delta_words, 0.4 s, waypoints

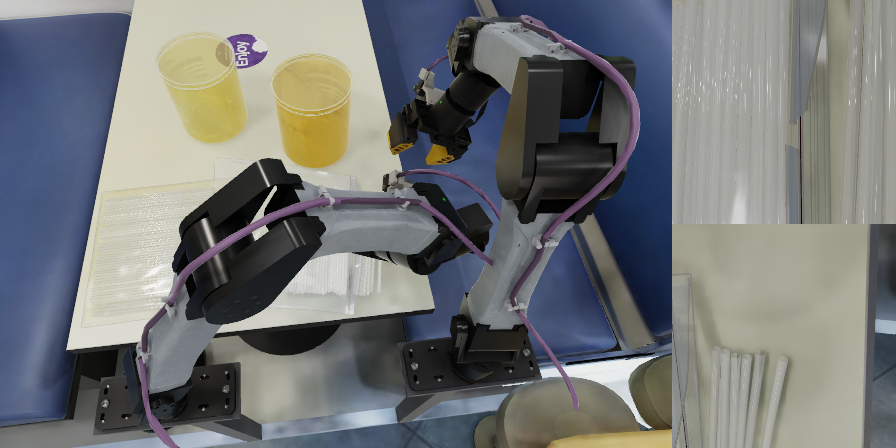R 137 599 487, -41 91 -2, 91 41 4, 65. L 46 638 352, -37 72 59, 88 47 -2, 2. Camera 696, 0 87 50, 100 0 0

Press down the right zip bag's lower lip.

R left 1 tipaway 0 open 1 L left 22 near 2 tipleft 2 close 2
